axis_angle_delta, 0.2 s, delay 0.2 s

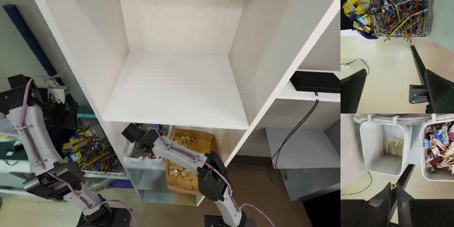R 268 164 158, 45 26 -85, -1 -95 -30, 8. L 273 447 352, 50 3 -86, 0 -100 -4, 87. Camera -93 0 899, 64 3 -77, 7 -100 2

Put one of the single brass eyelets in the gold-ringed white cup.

right position: 2.4 3.8 -2.5; rotation: 0.56 0.69 -0.46 9.8; gripper: 0.1
left position: 0.0 0.0 0.0
